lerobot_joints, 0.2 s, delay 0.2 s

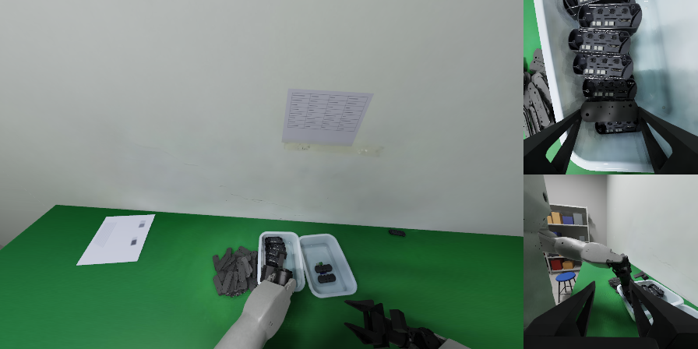R joints 29 -59 22 102 -49 43 49, 290 -215 286, 30 94 13, 95 -31 0, 54. L joints 2 6 -38 -84 41 51 -48, 472 -13 70, 41 7 -91, -18 -97 -15, 85. Torso joints -99. Base. Camera 155 60 949, 76 -1 -65, 0 -100 2
{"right_j1.pos": 28.6, "right_j2.pos": -59.5, "right_j3.pos": 22.0, "right_j4.pos": 102.3, "right_j5.pos": -48.5, "right_j6.pos": 43.2, "right_j7.pos": 48.8, "right_grip.pos": 60, "left_j1.pos": 2.0, "left_j2.pos": 6.1, "left_j3.pos": -38.3, "left_j4.pos": -83.5, "left_j5.pos": 41.1, "left_j6.pos": 51.4, "left_j7.pos": -47.8, "left_grip.pos": 94, "t1.pos": -99.1, "forward.pos": 0.0, "left.pos": 0.0, "turn_left.pos": 0.0}

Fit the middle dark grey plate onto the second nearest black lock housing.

{"right_j1.pos": 28.6, "right_j2.pos": -59.5, "right_j3.pos": 22.0, "right_j4.pos": 102.3, "right_j5.pos": -48.5, "right_j6.pos": 43.2, "right_j7.pos": 48.8, "right_grip.pos": 61, "left_j1.pos": 2.0, "left_j2.pos": 6.0, "left_j3.pos": -38.4, "left_j4.pos": -83.2, "left_j5.pos": 40.9, "left_j6.pos": 51.4, "left_j7.pos": -48.0, "left_grip.pos": 86, "t1.pos": -99.1, "forward.pos": -0.1, "left.pos": 0.1, "turn_left.pos": 0.0}
